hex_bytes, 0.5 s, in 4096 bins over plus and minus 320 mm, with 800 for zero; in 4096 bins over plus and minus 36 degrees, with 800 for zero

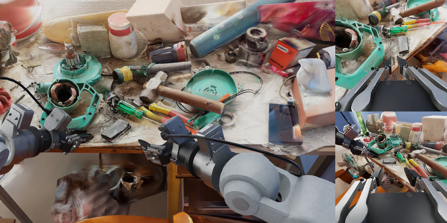R -39 616 443, -56 50 66, 76 0 65, 59. L -216 694 502, 45 67 59, 79 0 -61, 16. Camera 724, 0 77 64, 100 0 0

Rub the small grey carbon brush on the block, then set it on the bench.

80080080080080080065F89A87C5987F87FE806666
